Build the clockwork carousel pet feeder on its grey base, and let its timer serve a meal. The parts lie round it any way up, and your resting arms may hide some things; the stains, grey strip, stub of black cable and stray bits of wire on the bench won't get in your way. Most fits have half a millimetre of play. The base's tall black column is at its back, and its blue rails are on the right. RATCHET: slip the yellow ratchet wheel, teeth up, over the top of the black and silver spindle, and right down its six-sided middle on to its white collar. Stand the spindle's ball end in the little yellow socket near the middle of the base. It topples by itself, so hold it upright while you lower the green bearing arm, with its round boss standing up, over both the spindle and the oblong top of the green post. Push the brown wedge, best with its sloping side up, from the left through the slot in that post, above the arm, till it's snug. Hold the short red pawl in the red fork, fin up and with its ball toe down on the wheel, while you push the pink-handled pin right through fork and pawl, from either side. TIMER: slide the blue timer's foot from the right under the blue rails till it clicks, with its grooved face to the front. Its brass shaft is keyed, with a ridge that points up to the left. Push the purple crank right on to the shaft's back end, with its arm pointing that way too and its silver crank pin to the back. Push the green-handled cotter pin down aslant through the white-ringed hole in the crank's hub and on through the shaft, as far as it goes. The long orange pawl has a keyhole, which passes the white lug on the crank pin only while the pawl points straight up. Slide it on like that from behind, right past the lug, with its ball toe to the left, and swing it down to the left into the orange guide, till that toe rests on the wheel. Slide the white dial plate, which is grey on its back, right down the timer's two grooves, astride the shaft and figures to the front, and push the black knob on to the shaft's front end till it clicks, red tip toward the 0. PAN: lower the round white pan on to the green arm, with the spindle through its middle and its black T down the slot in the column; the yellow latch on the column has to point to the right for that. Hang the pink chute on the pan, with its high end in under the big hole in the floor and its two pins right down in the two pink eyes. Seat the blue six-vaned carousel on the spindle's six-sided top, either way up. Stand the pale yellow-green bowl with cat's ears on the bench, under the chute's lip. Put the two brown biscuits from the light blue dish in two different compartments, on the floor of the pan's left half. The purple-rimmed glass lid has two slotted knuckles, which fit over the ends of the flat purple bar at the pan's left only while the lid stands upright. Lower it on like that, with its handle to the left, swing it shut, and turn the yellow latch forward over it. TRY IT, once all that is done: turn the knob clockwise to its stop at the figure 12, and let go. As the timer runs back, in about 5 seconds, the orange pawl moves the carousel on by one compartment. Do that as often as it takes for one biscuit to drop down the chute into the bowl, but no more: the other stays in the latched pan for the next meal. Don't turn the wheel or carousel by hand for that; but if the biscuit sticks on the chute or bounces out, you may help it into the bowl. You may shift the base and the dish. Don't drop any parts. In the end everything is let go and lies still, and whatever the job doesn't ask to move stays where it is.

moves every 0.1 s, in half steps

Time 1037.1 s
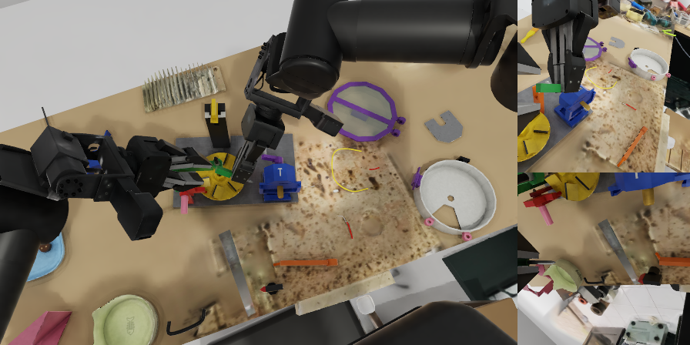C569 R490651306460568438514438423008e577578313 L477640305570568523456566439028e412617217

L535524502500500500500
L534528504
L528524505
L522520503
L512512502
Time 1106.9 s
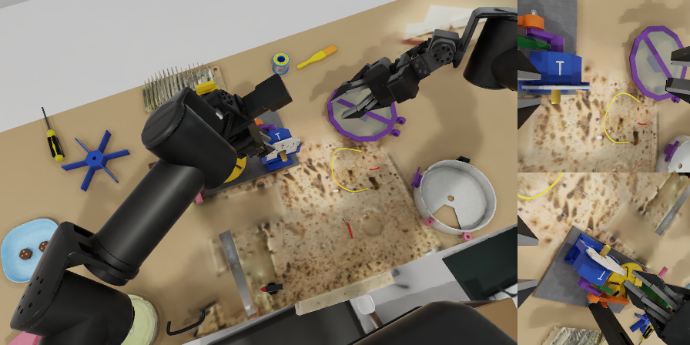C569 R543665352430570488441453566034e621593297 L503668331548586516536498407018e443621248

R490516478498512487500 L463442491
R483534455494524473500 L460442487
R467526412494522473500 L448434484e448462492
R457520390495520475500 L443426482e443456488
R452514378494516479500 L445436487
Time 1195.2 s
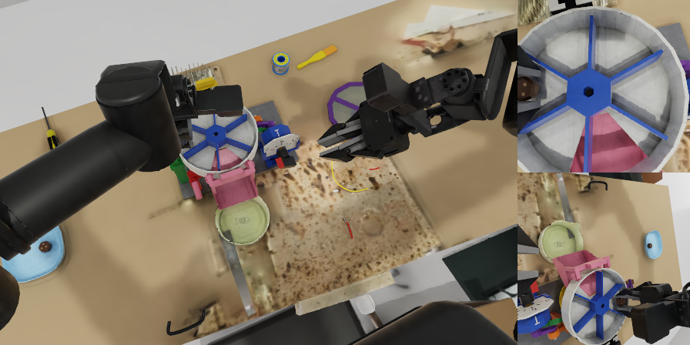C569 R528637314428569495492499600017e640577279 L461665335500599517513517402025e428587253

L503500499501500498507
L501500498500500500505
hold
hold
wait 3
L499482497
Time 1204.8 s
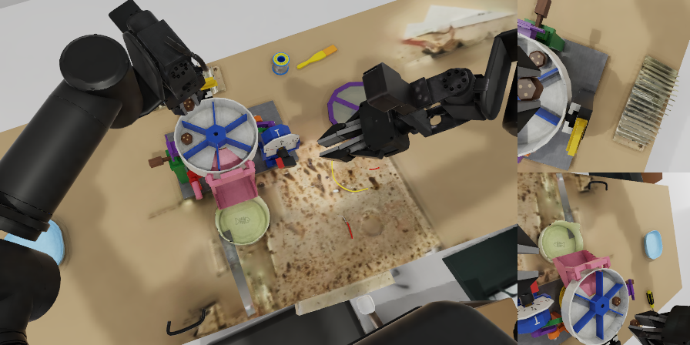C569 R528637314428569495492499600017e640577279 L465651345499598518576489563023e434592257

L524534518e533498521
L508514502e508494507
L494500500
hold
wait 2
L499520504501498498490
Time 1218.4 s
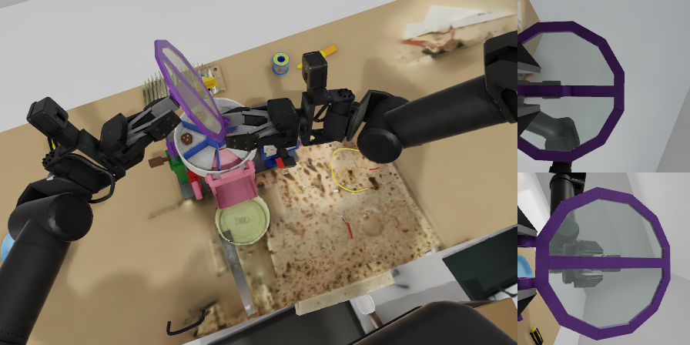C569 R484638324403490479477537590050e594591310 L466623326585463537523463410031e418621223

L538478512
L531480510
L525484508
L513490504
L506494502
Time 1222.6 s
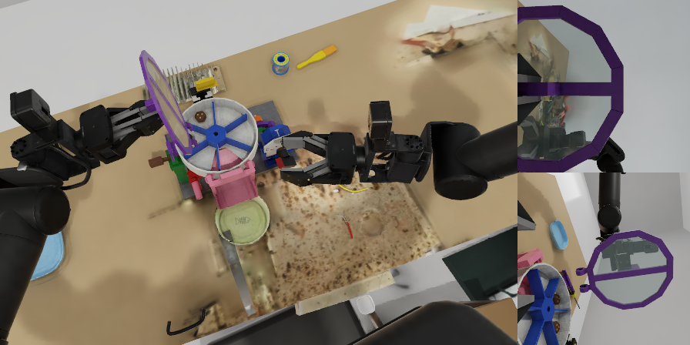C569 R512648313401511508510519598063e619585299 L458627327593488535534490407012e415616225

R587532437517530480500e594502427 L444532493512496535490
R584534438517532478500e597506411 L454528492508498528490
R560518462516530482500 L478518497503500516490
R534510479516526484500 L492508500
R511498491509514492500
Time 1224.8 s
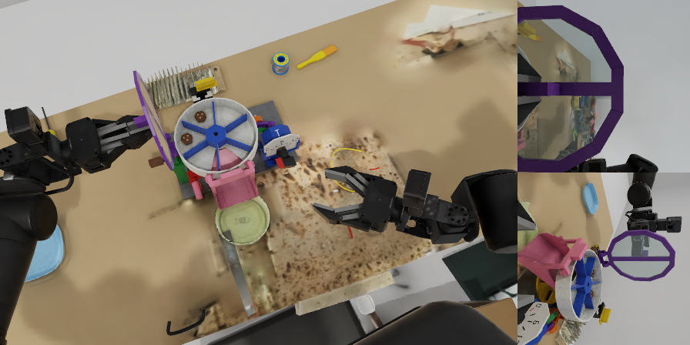C569 R527654302409525535536500593063e637585283 L451638326593499537537500407012e416617226

hold
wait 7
L499506497
L499510497
L498512499
L498510499
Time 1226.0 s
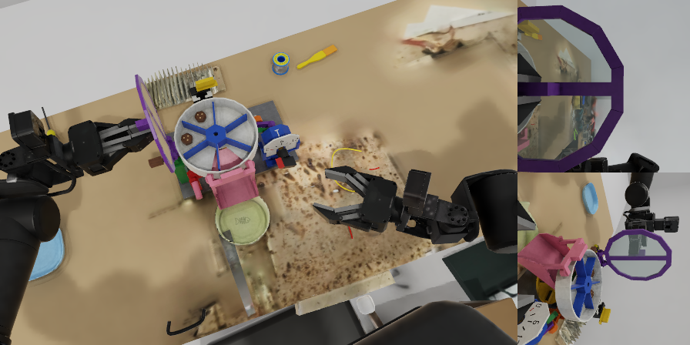C569 R527654302409525535536500593063e637585283 L451640325593499536536500407012e417618226

L498504499
hold
hold
hold
L511500505495500517506
L524498510488500532500
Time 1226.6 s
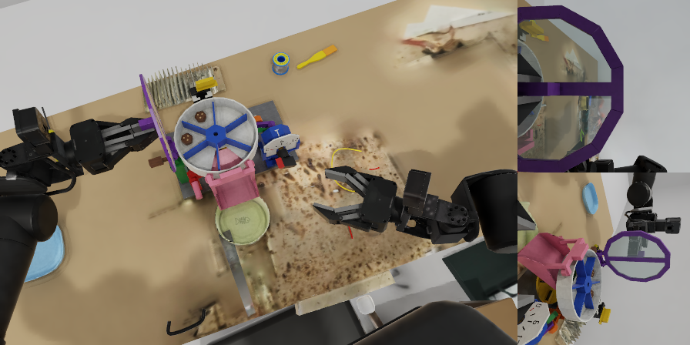C569 R527654302409525535536500593063e637585283 L453640326593507537537500407012e415615226

L532498510486500540500
L532500510486500540500
L533502508486502540500
L533504508485502541500
L532508510485502541500
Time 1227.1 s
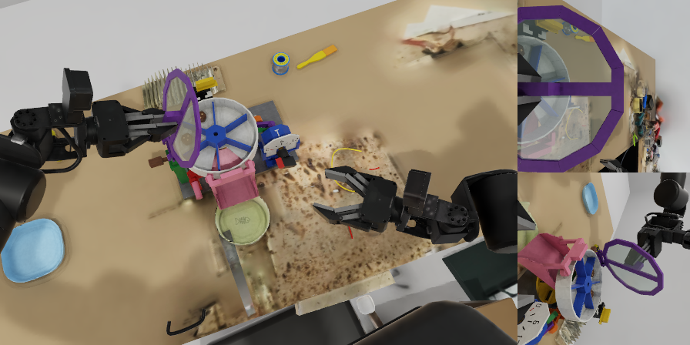C569 R527654302409525535536500593063e637585283 L461642329583545534537501407012e410603227

L532510510486502540500
L530512511486500540500
L531514510486500540500
L529516509486502540500e523474547
L526520510486502540500e532476552
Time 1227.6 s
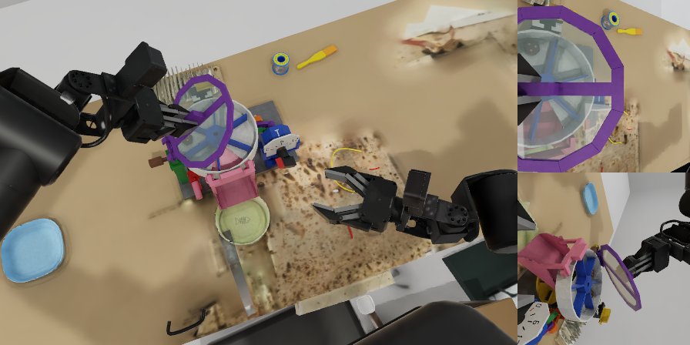C569 R527654302409525535536500593063e637585283 L468646332560576525537501407012e414593237

L526520510486500540500
L524522510486500540500
L522524509486502540500
L518526508486500540500
L516528509486500540500
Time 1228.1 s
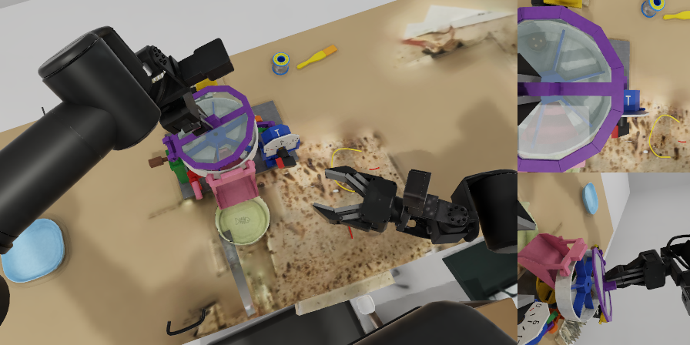C569 R527654302409525535536500593063e637585283 L473653334529595513537501407012e427586252

L515528507486500540500
L511530505486500540500
L509530505486500538500
L503516503493500523500
L501502503498500506500
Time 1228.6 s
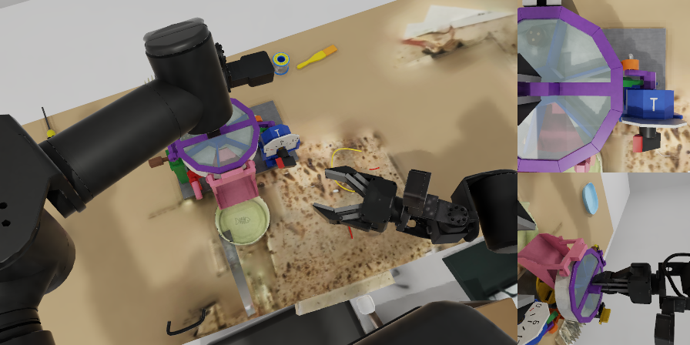C569 R527654302409525535536500593063e637585283 L476660335502600503536502407012e444582263

hold
hold
hold
hold
R500500500500500500463 L499498502500500500514
R500500500500500500463 L499500502500500500514
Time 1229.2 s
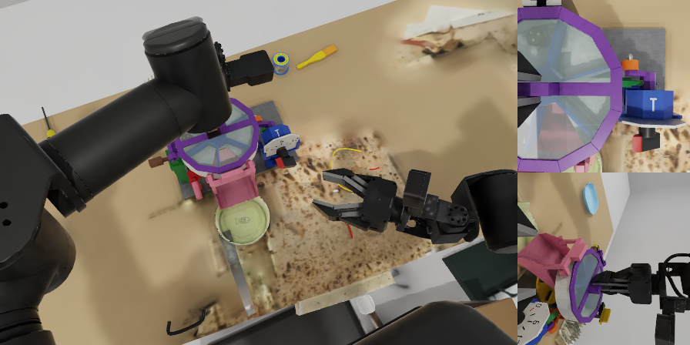C569 R527654302409525535536500593042e637585283 L476660335503600502536501407019e444582263

R500500500500500500475 L500500500499500502511
R500500500500500500493
hold
L496500501
L496500501
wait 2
L497482501
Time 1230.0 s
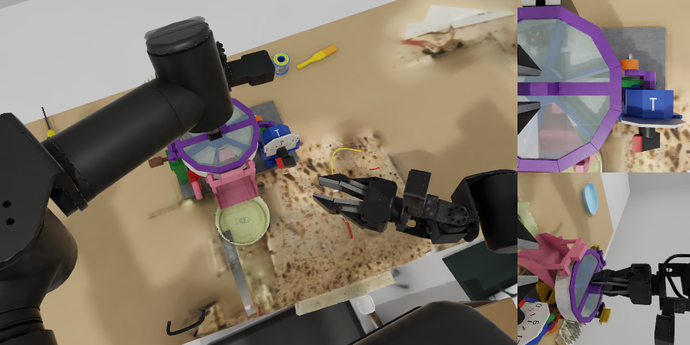C569 R527654302409525535536500593027e637585283 L476659335502600502536501407026e444582263

L498464499
L498444499
L498436499
R488512517500486487500 L480452504503498484500
R476524537501474477500 L465474506506494468500
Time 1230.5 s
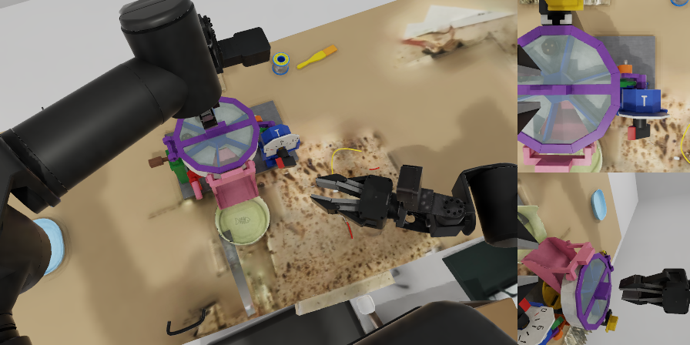C569 R526657303409531528529500596027e635583284 L473647335509600503537500407026e439577260

R456506574503474476500 L441486509509488459500
R440496592503472476500 L443488509510488453500
R431480600507474479500 L433490513517484453500e421556438
R431482600506478481500 L429492518521480454500e430562434
R430480598503478482500 L428494517524480457500
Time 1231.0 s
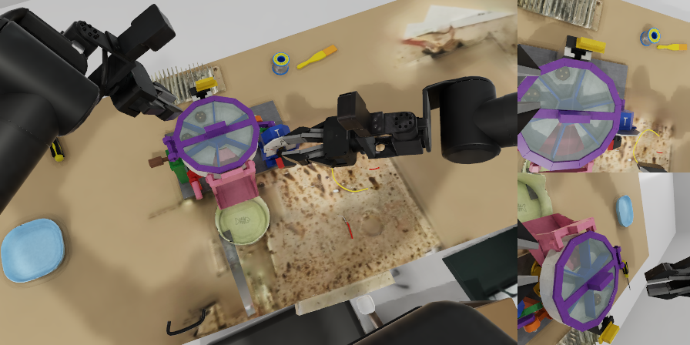C569 R511656326413550508507496600027e618573300 L457643339546586521547497412026e420587246

R430480598503478482500e414478548 L421494517527478460500
R430478598505480483500e411486543 L427498513524480470500
R428482595503482484500 L434500509519482479500
R425484592502480482500 L469500505510492488500
R423484591502480482500 L488504498
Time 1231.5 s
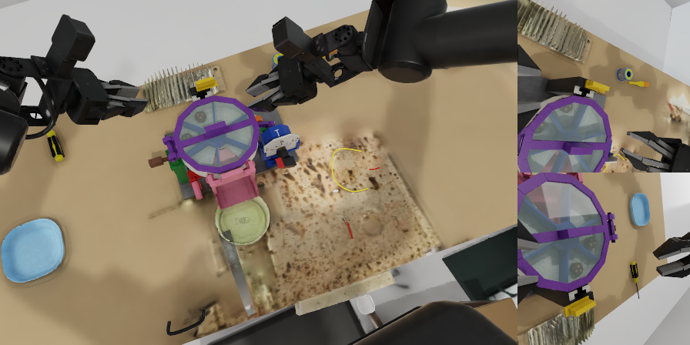C569 R494652351423563492487496599027e592569310 L443642342557571541558500419026e412595235

R419486586502478480500
R416490581503476476500
R424496556503474476500
R434504532503476478500
R464512514502488486500
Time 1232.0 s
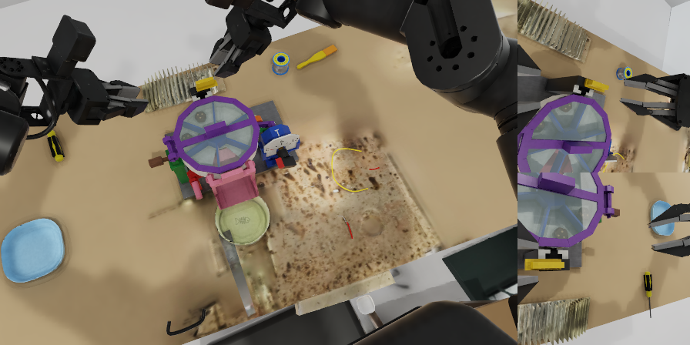C569 R477649365440577478466500594027e558579311 L443642342558571541558500418026e412595235

R485510502
R502506501
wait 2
R499504497
R499504497
R499504497
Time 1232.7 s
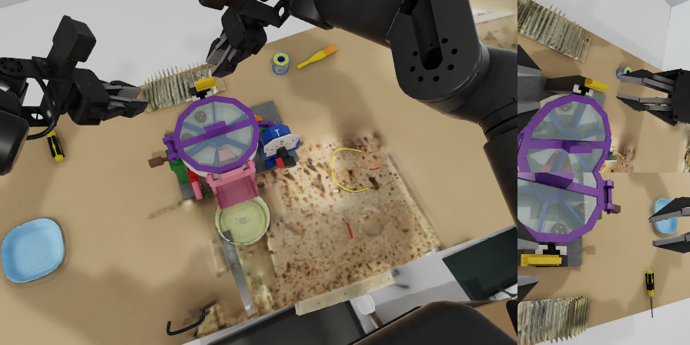C569 R476650366441578479466500594027e555581310 L443642342558571541558500418026e412595235

R497502495
R497502495
R499502497
hold
hold
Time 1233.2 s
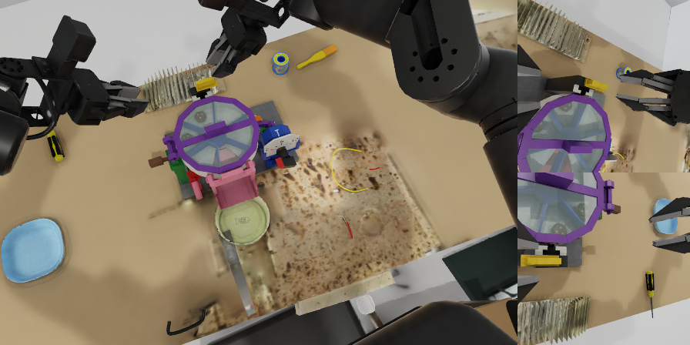C569 R476650366441578479466500594027e554582310 L443642342558571541558500418026e412595235

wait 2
R490512493497498501500
R480522490
R477530487
R478528489
R482520492
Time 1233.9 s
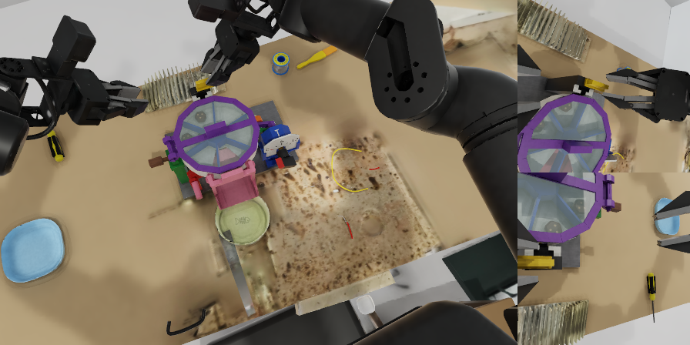C569 R472656364441578477465501594027e550587308 L443642342558571541558500418026e412595235

R483516493
R490508497
R494504498
hold
R497498497e507496504
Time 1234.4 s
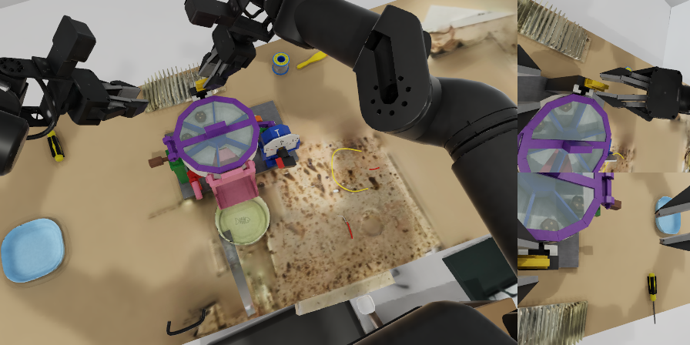C569 R471658363441578477465500594027e548590306 L443642342558571541558500418026e412595235

R497498497e507494504
R498496499
hold
R502500501500502500495
R501500503500502500495
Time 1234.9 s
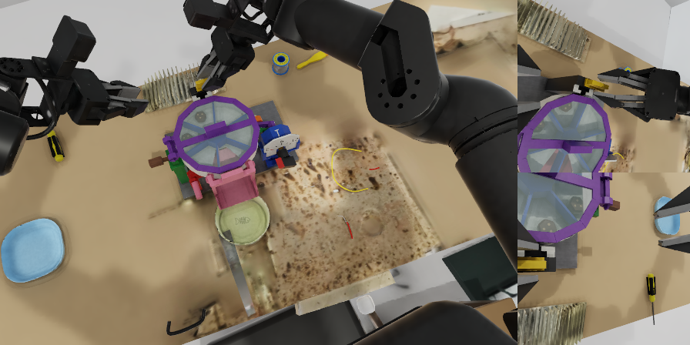C569 R471658363441577477465501594024e548590307 L443642342558571541558500418026e412595235

R501496503500500500490
R499498502500500500490
R497500497500500500490
R498500499499500502492
R500498500499500502494
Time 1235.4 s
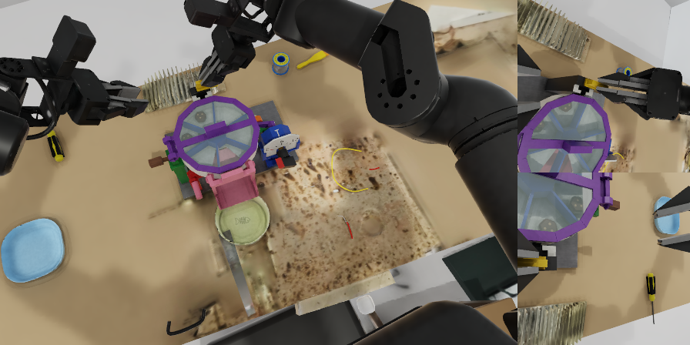C569 R471657363441577478465500594009e548590307 L443642342558571541558500418026e412595235

R500500500500500500495
R499500497500500500495
R499500497500500500495
R499500497500500500495
R499500497500500500505
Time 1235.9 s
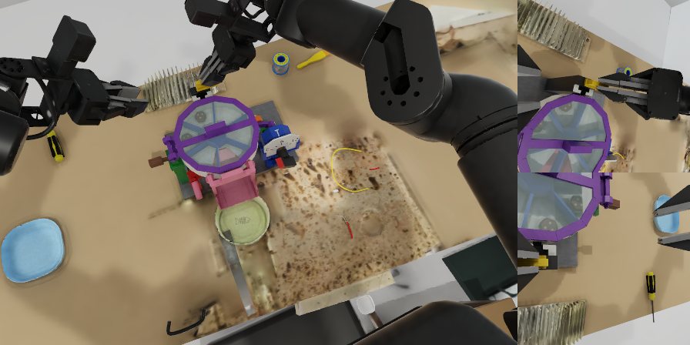C569 R471657363440577478466500594009e549589307 L443642342558571541558500418026e412595235

hold
Re493506496
Re493508496
Re493508496
R499500496498520499500e542450519
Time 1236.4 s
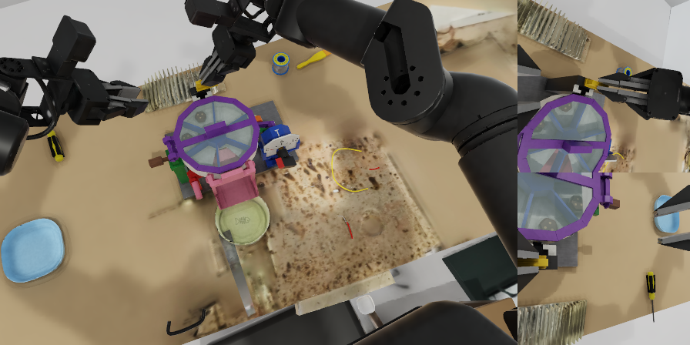C569 R471657363440577480469500595009e551587308 L443642342558571541558500418026e412595235

R500500492498542499500e573420529
R502496488500548500500
R502494488500550500500
R502494486498552499500
R502494488498552499500
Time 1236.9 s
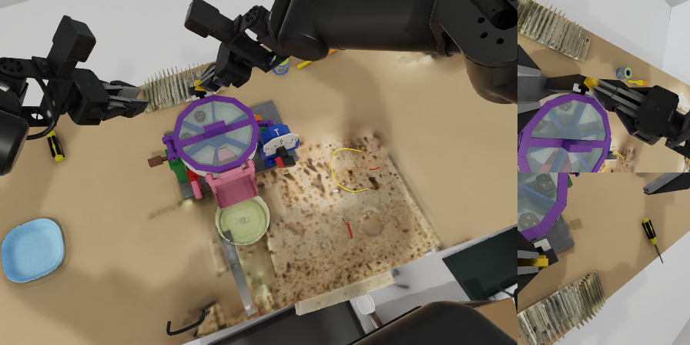C569 R471658362437577510516501599009e565574312 L443642342558571541558500418026e412595235

R500494487498550499500
R500494487498550499500
R497494489500552500500
R495496488499552502500e511524504
R493496489499550502500e504530501
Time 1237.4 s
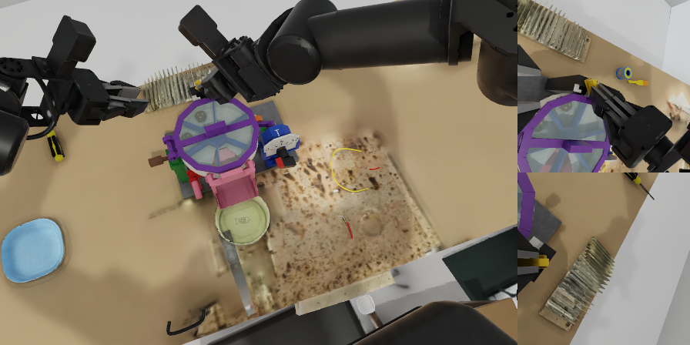C569 R470658360450578539561500579009e568575313 L443642342558571541558500418026e412595235

R493496489497552501500
R490496491497552501500
R490496493499552502500
R490496493499548502500
R489496495499546502500
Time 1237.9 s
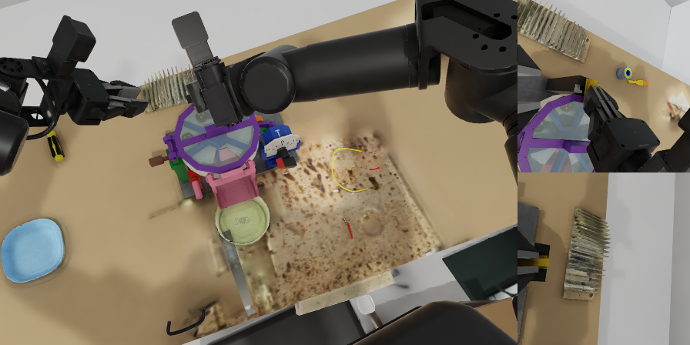C569 R469658359474578557591501541009e563582312 L443642342558571541558500418026e412595235

R491496495500526500500
R492496498
R494496498
R494496498
R494496498
R494496498
R494496498
R494496498
R494496498
R494496498
R494496498
R494496498
R494496498
R494496498499498502524
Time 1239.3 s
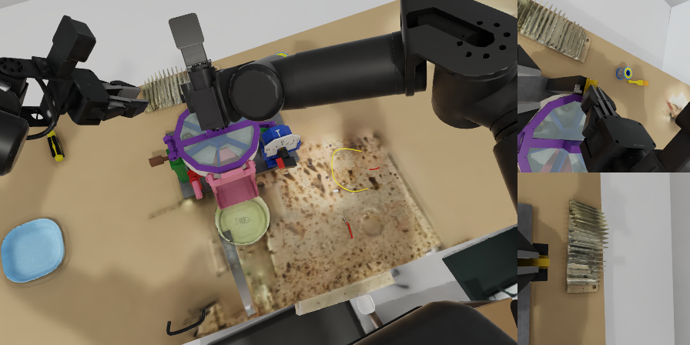C569 R469658358478578558594500535012e560584311 L443642342558571541558500418026e412595235

R494496498499498502524
R500498500500500500516
hold
hold
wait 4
R505488491
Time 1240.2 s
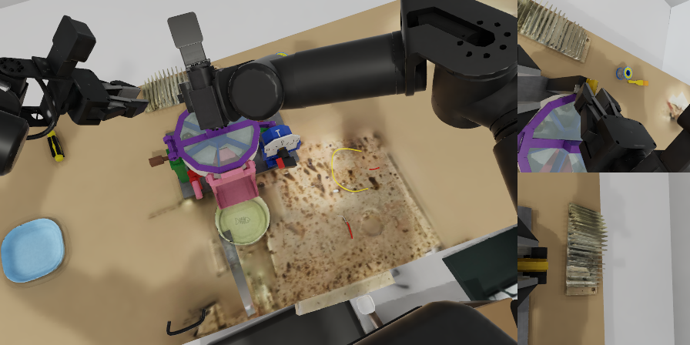C569 R469657358478578558594501535031e561583311 L443642342558571541558500418026e412595235

R507478483
R509466478
R510462474
R542468471507482492500
R574476471512466483500
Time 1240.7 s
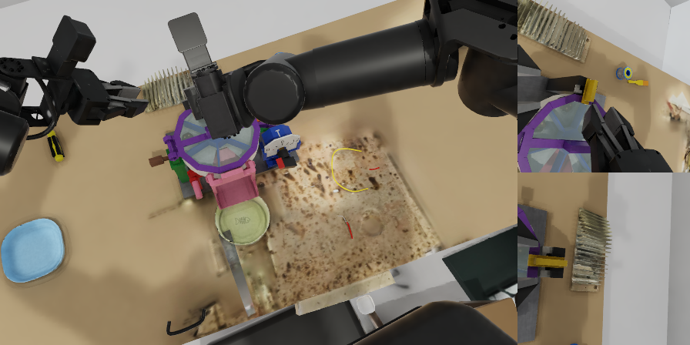C569 R475649351476577559590495543031e569578312 L443642342558571541558500418026e412595235

R602494461517464480500
R605506445521464481500
R606528430521468481500
R602534429522474484500
R599544424523478486500
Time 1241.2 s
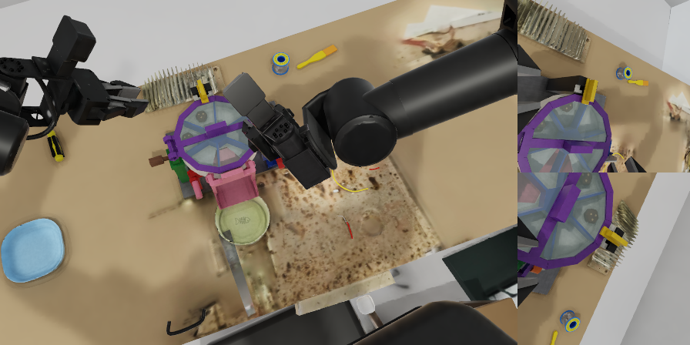C569 R500652337469567567572470563031e591576312 L443642342558571541558500418026e412595235

R595550423525482487500
R593566418526486485500
R588574419530488484500
R578588424537492482500
R568596429544496480500e575708414
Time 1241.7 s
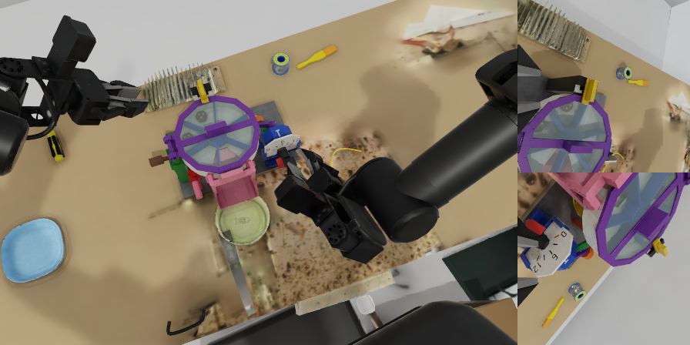C569 R519666319467545583559441555031e598592307 L443642342558571541558500418026e412595235

R534598452548502475500e596766346
R532594491561516473500e573764305
R520594523566524468500e512724321
R511596539566530464500e462682346
R514576521536524471500e465610397
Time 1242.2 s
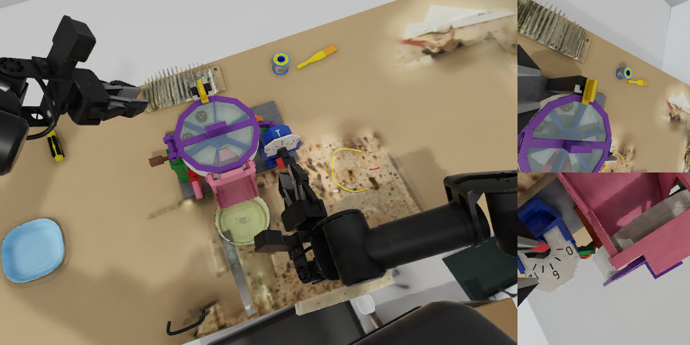C569 R516681321477509597548415520031e601634283 L443642342558571541558500418026e412595235

R515546492499510489500
R504504501
hold
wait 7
R498504514501502503500
R495506530501504504500
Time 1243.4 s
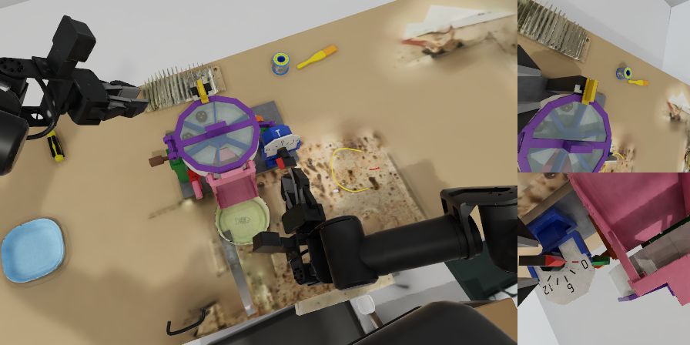C569 R518685322480510598548414518031e600638278 L443642342558571541558500418026e412595235

R491504535
R489500536e498510485
R490500531e503514476
R498504520
R499502510
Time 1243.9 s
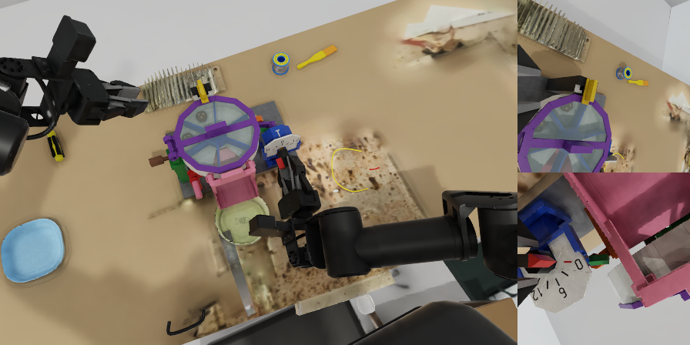C569 R516685329481509598549414518031e599639276 L443642342558571541558500418026e412595235

hold
R496498501
R496498501
R496498499
R496496499
R496496499
R496498499
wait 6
R499498502500500500469
R499498502500500500469
R500500500500500500481
